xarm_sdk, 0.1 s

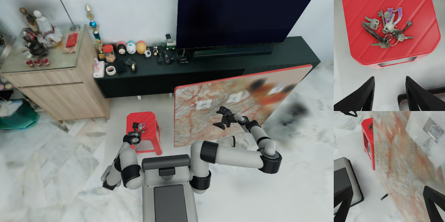R 343 -352 468, 38 67 -63, 89 -44 7, 89. L 405 219 162, 51 -3 -86, -17 -98 -7, 39. Camera -158 6 1463, 51 -4 -86, -8 -100 -1
right.set_servo_cartesian([343.3, -352.2, 468.1, 173.4, -50.3, 68.7])
right.set_gripper_position(843)
left.set_servo_cartesian([404.5, 219.3, 161.8, -175.3, -30.5, -12.4])
left.set_gripper_position(366)

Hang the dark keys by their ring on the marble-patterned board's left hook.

right.set_servo_cartesian([345.9, -373.9, 479.8, 174.2, -56.5, 65.6])
left.set_servo_cartesian([412.4, 219.8, 134.8, -179.0, -33.5, -1.4])
left.set_gripper_position(289)
